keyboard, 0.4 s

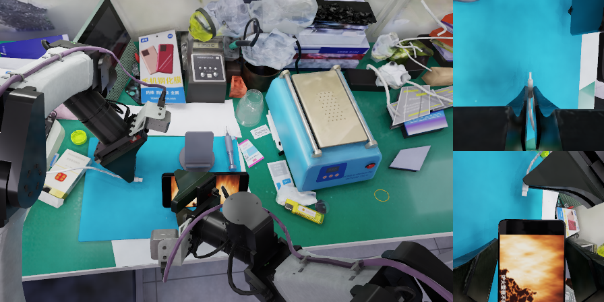R 2 653 262, -79 36 49, -6 -85 52, 78. L -94 686 312, 62 70 -35, 2 -46 -89, 5. Camera 725, 12 87 48, 99 -14 0

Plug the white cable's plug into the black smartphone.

R> x41 L> d5 r4 s20 k2 q1 x5
